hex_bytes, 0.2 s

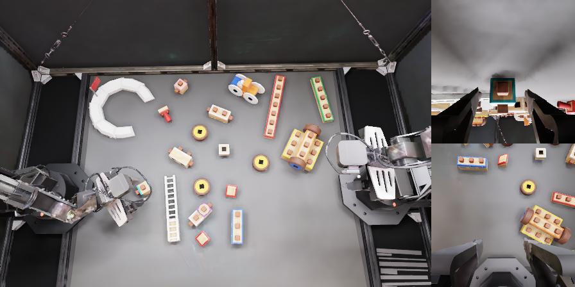R 286 690 155, -41 91 -1, -2 0 100, 51. L -228 899 151, 60 71 37, -52 0 85, 55. Camera 925, -1 95 31, 100 1 0

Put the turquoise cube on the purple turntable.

80080080080080080013F800805847800800800014
